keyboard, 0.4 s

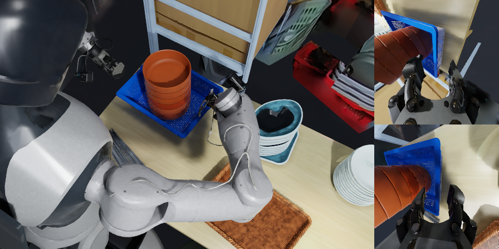R 93 1147 705, -20 82 53, 70 50 -51, 55. L -273 1150 853, 57 78 -26, -64 62 46, 56. Camera 1277, 0 88 48, 100 0 0

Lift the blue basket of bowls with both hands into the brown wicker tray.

R> a8 f34 w22 x1 L> d25 f31 s12 x1
